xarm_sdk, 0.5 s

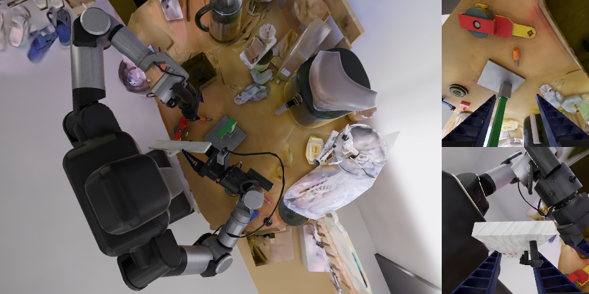R 213 48 324, -45 89 7, 74 41 -54, 46. L 311 179 164, 15 -21 -97, 59 80 -8, 68. Camera 281 -58 1347, 3 5 -100, 90 -44 1
right.set_servo_cartesian([212.6, 48.3, 324.2, -82.6, -57.3, 20.4])
right.set_gripper_position(377)
left.set_servo_cartesian([310.6, 178.8, 163.7, -175.1, 14.2, 144.9])
left.set_gripper_position(562)

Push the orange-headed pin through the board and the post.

right.set_gripper_position(0)
left.set_servo_cartesian([306.6, 180.3, 104.6, -178.3, 9.6, 145.5])
left.set_gripper_position(567)
